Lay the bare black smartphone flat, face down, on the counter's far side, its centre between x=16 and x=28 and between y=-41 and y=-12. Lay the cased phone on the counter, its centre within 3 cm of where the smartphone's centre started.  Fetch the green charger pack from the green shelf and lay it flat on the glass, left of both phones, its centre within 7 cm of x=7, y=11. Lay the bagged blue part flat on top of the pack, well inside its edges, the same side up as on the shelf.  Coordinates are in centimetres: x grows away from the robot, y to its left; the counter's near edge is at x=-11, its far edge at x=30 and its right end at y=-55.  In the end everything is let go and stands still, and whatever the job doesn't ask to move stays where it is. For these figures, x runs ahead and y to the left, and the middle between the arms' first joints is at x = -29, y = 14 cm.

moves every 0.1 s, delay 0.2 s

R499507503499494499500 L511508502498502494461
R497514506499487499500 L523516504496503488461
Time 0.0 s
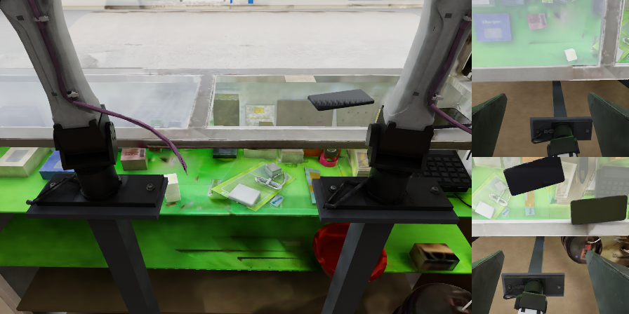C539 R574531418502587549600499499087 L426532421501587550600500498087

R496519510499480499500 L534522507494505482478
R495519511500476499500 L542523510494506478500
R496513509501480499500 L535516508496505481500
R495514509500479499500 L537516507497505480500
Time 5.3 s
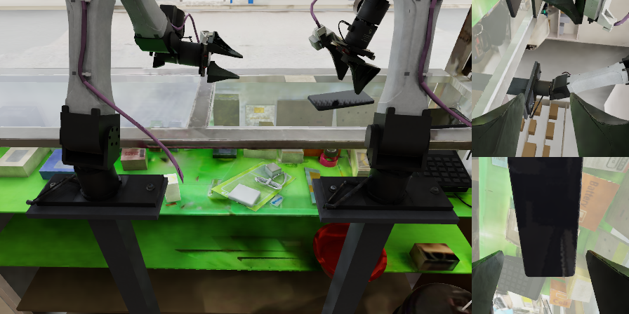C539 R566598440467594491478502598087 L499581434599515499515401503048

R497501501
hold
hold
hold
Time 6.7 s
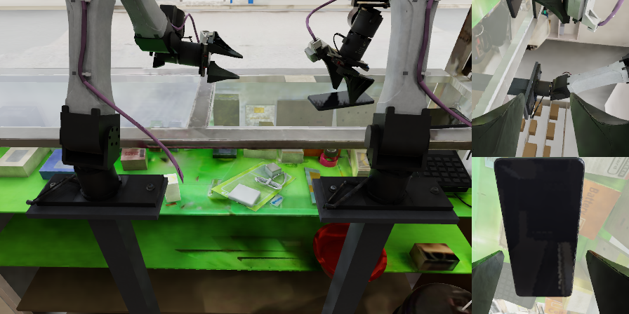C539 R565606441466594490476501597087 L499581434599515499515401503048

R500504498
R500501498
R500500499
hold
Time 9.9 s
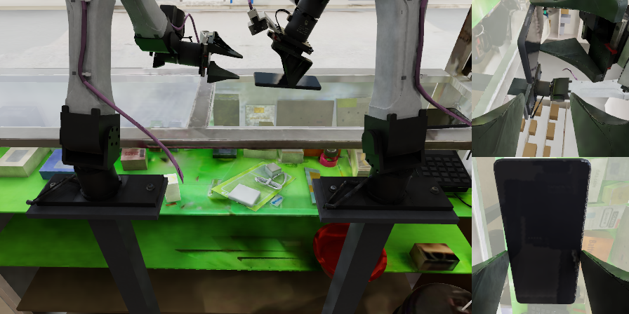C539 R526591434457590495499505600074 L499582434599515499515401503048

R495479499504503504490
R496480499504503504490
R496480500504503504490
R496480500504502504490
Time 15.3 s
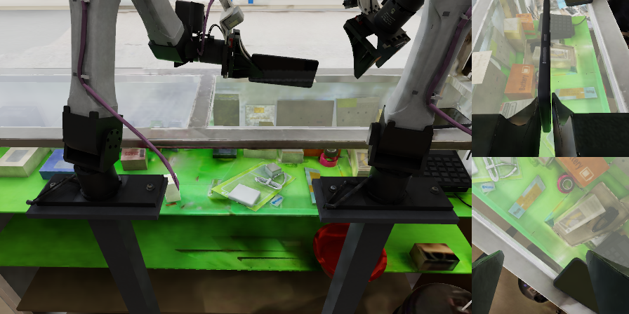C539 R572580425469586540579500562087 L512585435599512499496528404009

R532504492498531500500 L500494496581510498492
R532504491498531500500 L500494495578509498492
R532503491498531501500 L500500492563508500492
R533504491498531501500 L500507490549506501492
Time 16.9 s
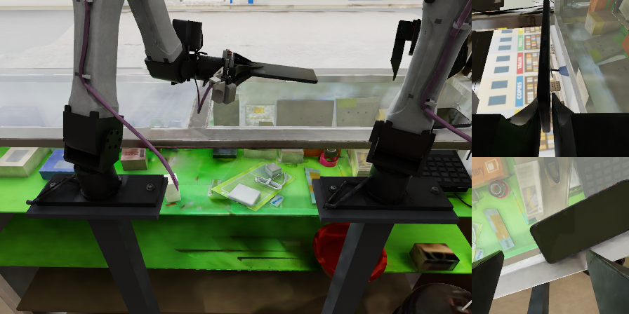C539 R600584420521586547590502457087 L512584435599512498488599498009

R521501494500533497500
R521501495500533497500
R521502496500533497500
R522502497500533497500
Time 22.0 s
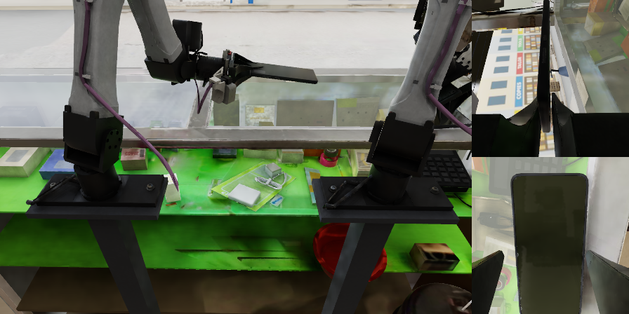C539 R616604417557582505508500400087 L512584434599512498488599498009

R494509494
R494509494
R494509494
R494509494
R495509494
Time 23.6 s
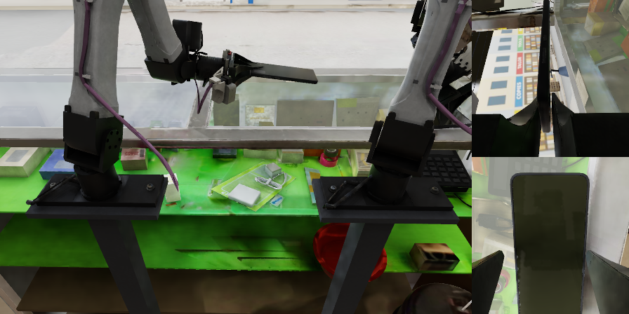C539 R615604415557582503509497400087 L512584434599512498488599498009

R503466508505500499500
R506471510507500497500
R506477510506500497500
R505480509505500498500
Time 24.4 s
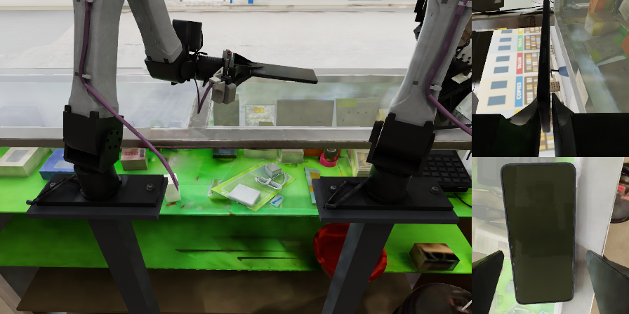C539 R614599414555584501509496400087 L512584434599512498488599498009

R501496502
hold
hold
hold
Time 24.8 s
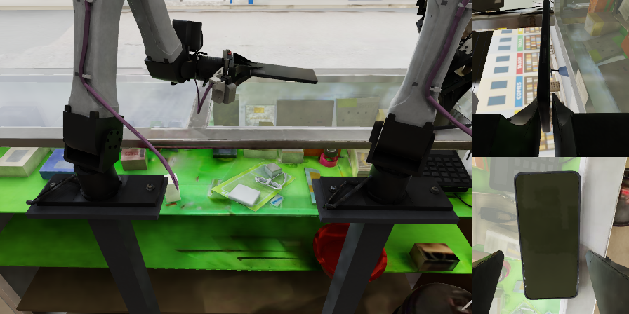C539 R614597416555583504509499400087 L512584434599512498488599498009

R500504498500499500500
R500508497
R500511496500498500500
R498515491498497500500
R496515489496497501500
R495516489495498501500
R497516491496498501500
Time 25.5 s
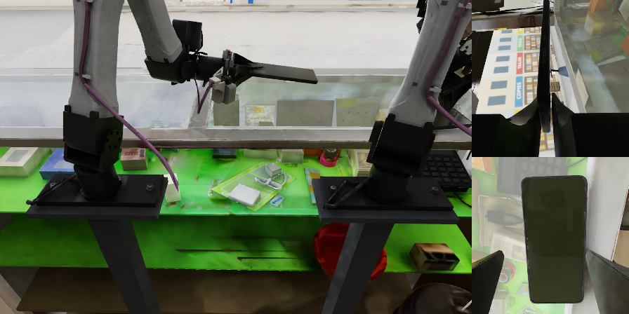C539 R615598417557582507510502400087 L512584434599512498488599498009

R496519490496498501500
R496519489496498502500
R495517489495499502500
R496515490495499502500
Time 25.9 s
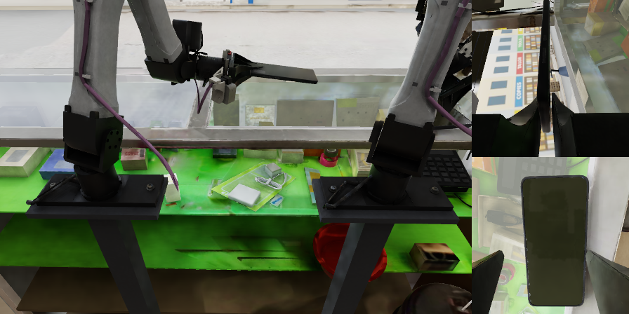C539 R615599417557582508510503401087 L512584434599512498488599498009

R496514490495499502500
R496514490495499502500
R496514490495499502500
R496513492496499502500
R498510494497499501500
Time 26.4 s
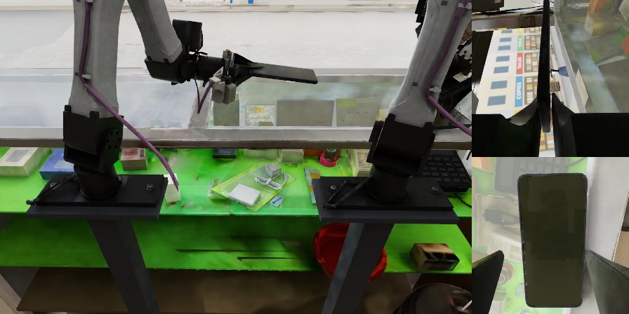C539 R615600416556582507510501401087 L512584434599512498488599498009

R499507497
R499505498
R500502499
hold
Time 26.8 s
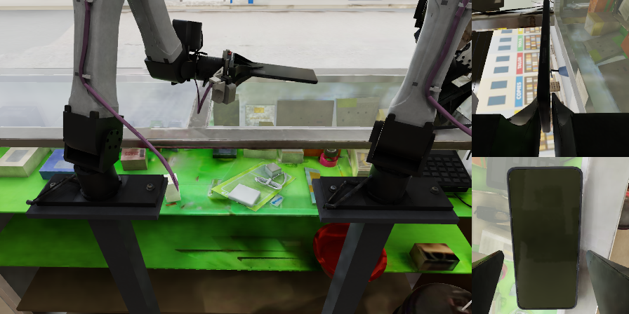C539 R614602414556583506511499401087 L512584434599512498488599498009

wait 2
R500503500
R500506500
R500509499
R499510499
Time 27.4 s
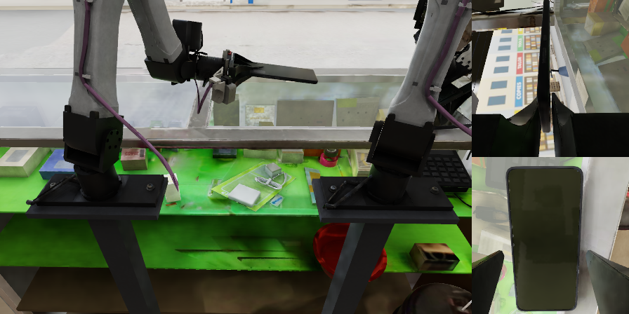C539 R614603414556583506511499401087 L512584434599512498488599498009

R499509499
R500506499
R500503500
hold
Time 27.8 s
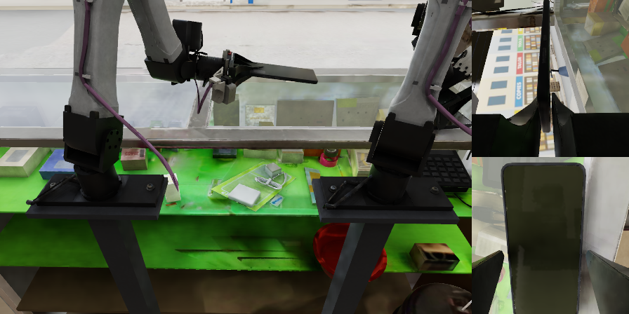C539 R614606414556583506511499401087 L512584434599512498488599498009

hold
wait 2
R500500500500500500460
R500500500500500500460
R500500500500500500460
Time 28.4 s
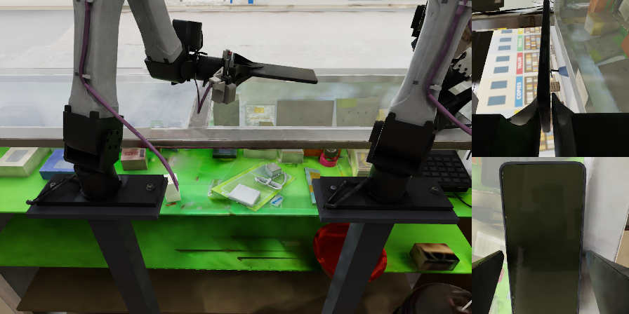C539 R614606414556583506511499401076 L512584434599512498488599498009

R500500500500500500460
R500500500500500500460
R500489500
R500478500
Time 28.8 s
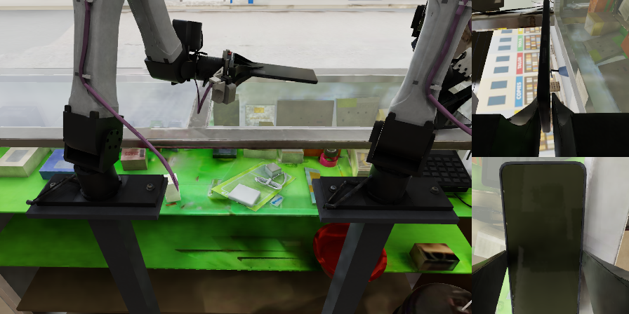C539 R614606414556583506511499401077 L512584434599512498488599498009

R498466504500496500490
R497456509503491498490
R495459519506484497490
R494464526509479496490
R489472526507475496490
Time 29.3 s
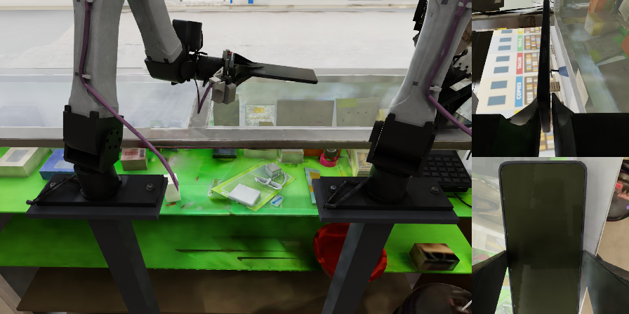C539 R611602411552586503517493402077 L512584434599512498488599498009

R484478524506472497490
R480483519504471498490
R479487516503470499490
R479487517503470499490
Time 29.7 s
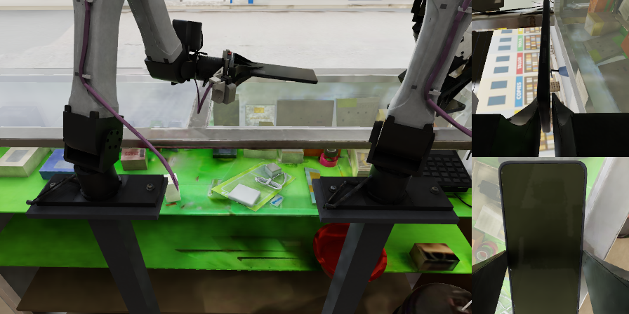C539 R608599417550585519540497408077 L512584434599512498488599498009

R478486518503469498490
R478485518504469498490
R478485518504469499490
R478485518505469499490
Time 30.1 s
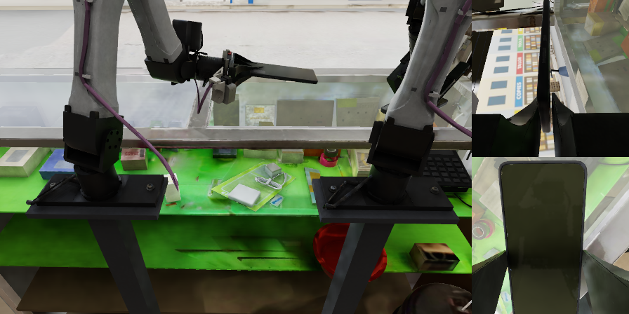C539 R603599419543585530561498421077 L512584434599512498488599498009

R477485519505469499490
R475484519505469499490
R475484520506469499490
R475484520506469499490
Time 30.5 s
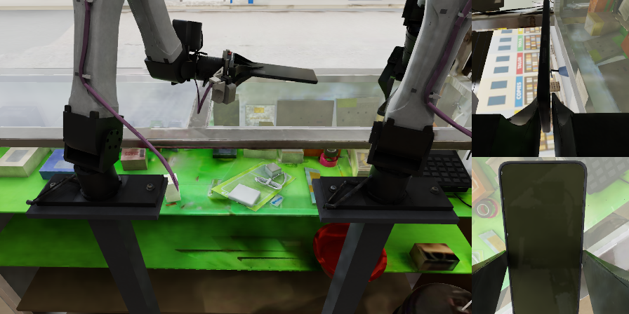C539 R597599422530586541582498443077 L512584434599512498488599498009

R475484520506469499490
R474484520506468500490
R475484520506468500490
R475484521507468500490
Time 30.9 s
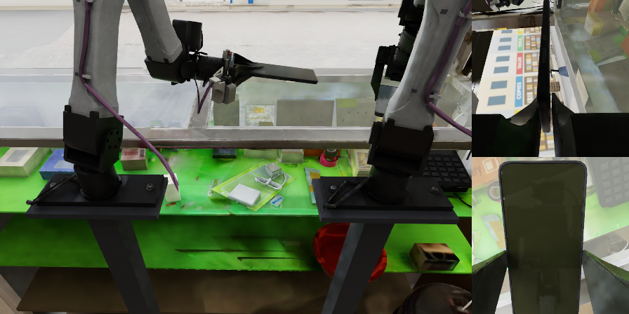C539 R591599426517586548595499468077 L512584434599512498488599498009

R474484522506468500490
R474484523506468501490
R474483525506468501490
R475481527507468501490
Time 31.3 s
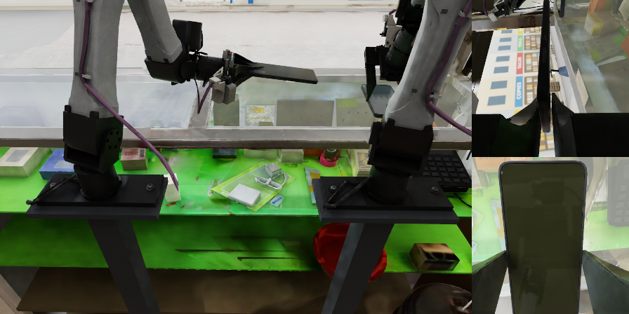C539 R585600427501587550600501496077 L512584434599512498488599498009

R475481527508468501490
R474481527508468501490
R474482526508468502490
R473482526508467502490
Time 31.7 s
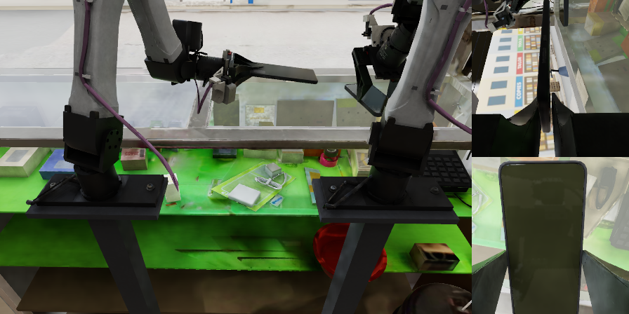C539 R579600430486587548597503523077 L512584434599512498488599498009

R474481526508468502490
R473481526508468502490
R473481526509468503490
R474482525509470503490
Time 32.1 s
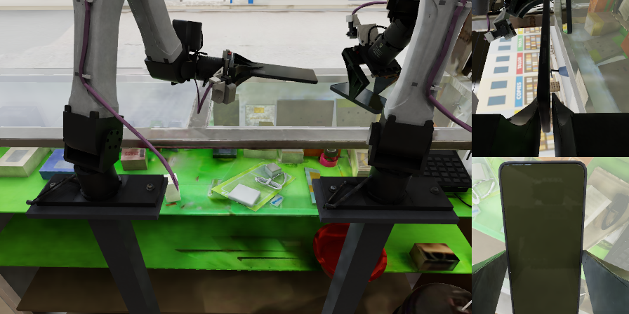C539 R574600433473587542588505547077 L512584434599512498488599498009

R475483523509471503490
R477487522509475503490
R478492521509477503490
R482498518508483504490
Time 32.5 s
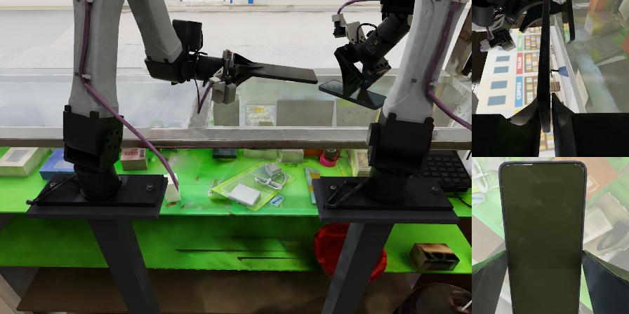C539 R568600437461586532571506570077 L512584434599512498488599498009

R485500515507488504490
R488498514507493504490
R488497513506495504490
R488498509504496504490
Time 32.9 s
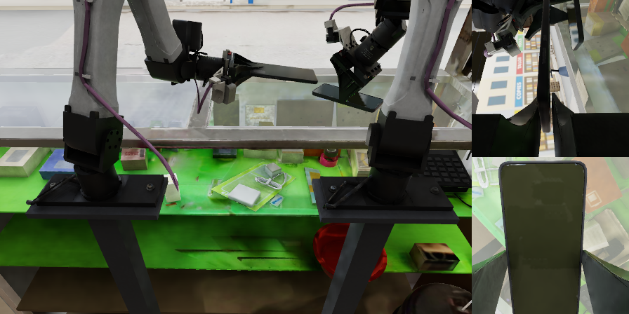C539 R567603439457585530562504578077 L512584434599512498488599498009

R487501505503496504490
R487501505503496504490
R487502503502496504490
R487503503502497505490
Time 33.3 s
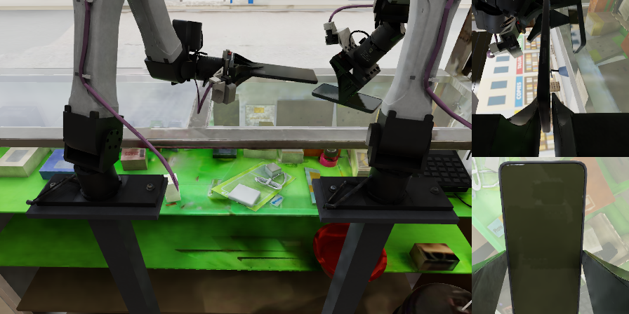C539 R567605440457585532562502579077 L512584434599512498488599498009

R487500503502497505490
R487499502502497505490
R487499502502497505490
R487499502502497505490
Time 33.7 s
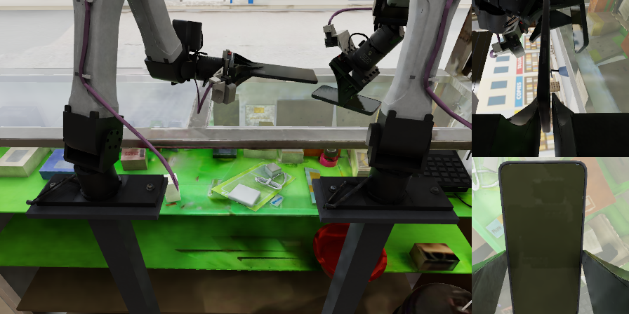C539 R567606440457585531562502579077 L512584434599512498488599498009

R487499502502497505490
R487499502502497505490
R487499502502497505490
R487499502502497505490
R487499502502497505490
R487499502502497505490
R487499502502497505490
R487499502502497505490
R487499502502497505490
R487499502502497505490
R487499502502497505514
R487499502502497505511
R487499502502497505510
R488498500500497504500
R490499500500498503500
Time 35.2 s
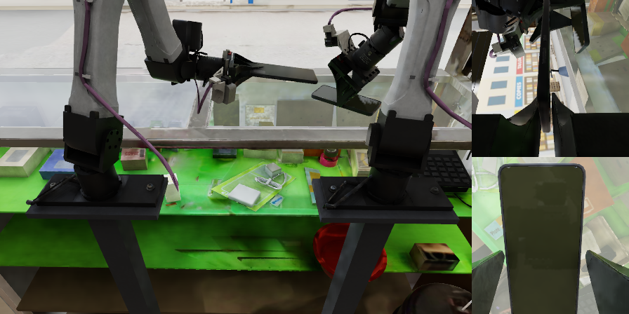C539 R566606441456584533561501579087 L512584434599512498488599498009

R493499500
R497491504
R499482509
R500468511
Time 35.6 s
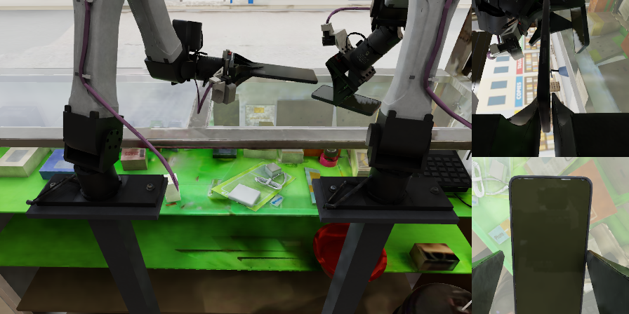C539 R564606441453582532560502580087 L512584434599512498488599498009

R501458512
R502453512504500499500
R503448512506500498500
R497443508508498498500
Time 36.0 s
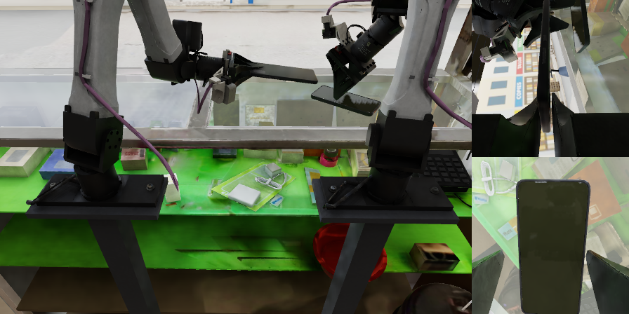C539 R563600440452583526559509580087 L512584434599512498488599498009

R491441502509496499500
R479447501510490500500
R470454502510486501500
R470462503509486501500
